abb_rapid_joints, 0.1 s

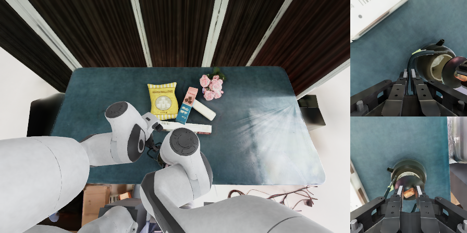R joints 32 -9 16 -161 26 161 80, 282 39 113, 4 19 -98, -98 20 0, 21. L joints -13 -3 -7 -160 -28 151 0, 328 111 74, -12 -19 -97, -62 -75 22, 5. Camera 183 -10 775, 40 3 -92, 4 -100 -2
T_ROB_R: MoveAbsJ [32.0,-8.6,15.6,-161.5,25.9,160.7,79.7], vmax, fine, tool0;
T_ROB_R: g_MoveTo 20.8;
T_ROB_L: MoveAbsJ [-12.5,-3.3,-6.9,-160.4,-27.8,151.1,-0.4], vmax, fine, tool0;
T_ROB_L: g_MoveTo 5.1;

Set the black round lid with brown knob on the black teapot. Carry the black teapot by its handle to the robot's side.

T_ROB_R: MoveAbsJ [31.5,-8.7,16.0,-161.0,24.6,160.2,81.3], vmax, fine, tool0;
T_ROB_R: g_MoveTo 0.4;
T_ROB_L: MoveAbsJ [-12.7,-3.2,-6.8,-160.9,-27.9,152.0,-0.1], vmax, fine, tool0;
T_ROB_L: g_MoveTo 0.0;
